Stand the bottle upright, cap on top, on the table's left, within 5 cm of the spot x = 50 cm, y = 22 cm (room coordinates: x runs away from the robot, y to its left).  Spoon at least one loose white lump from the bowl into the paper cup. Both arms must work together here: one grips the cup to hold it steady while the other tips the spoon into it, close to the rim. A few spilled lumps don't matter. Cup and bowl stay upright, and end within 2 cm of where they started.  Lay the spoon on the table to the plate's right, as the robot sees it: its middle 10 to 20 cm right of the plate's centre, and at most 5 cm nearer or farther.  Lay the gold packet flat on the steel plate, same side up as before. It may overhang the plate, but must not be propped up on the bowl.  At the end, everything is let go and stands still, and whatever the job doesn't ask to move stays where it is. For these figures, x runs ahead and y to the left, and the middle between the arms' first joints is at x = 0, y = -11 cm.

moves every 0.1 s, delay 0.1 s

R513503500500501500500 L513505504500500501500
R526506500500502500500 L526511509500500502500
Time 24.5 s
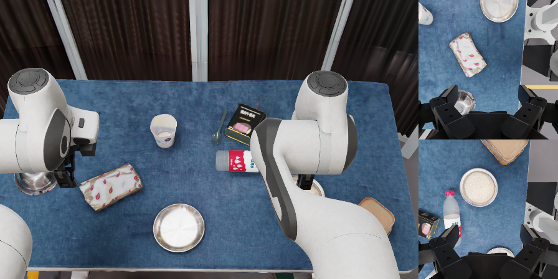C559 R551766387500600499499499400085e548679270 L424764388502600499500499400085e424679270

R539509500500503500500 L539516513500500503500
R547511500500503499500 L547522515499500503500
R549515500500503499500 L550526515498499503500
R548517500 L549527516498499503500
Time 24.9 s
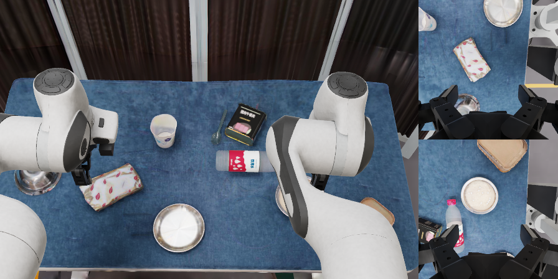C559 R561766387499600500495500400085e548679270 L433766391498600501499501400085e425678273

R546519500499502499500 L548526517498499502500
R546520501498502499500 L547524518498499502500
R546519501498503499500 L548523518498498502500
R547519501498503498500 L548522518497498502500
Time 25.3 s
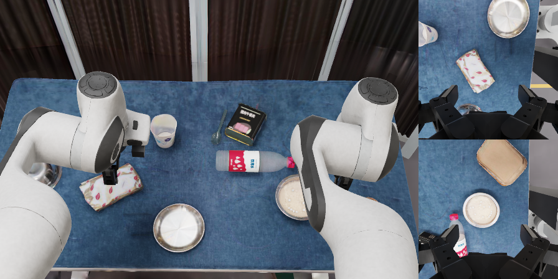C559 R575769387498600501491501400085e548678273 L448773395493600502499502400085e427675282

R548517502498503498500 L549523518497498502500
R548516502498502498500 L549523519497499502500
R549515503498502499500 L548523519498499503500
R549514504498502499500 L547524520498499503500
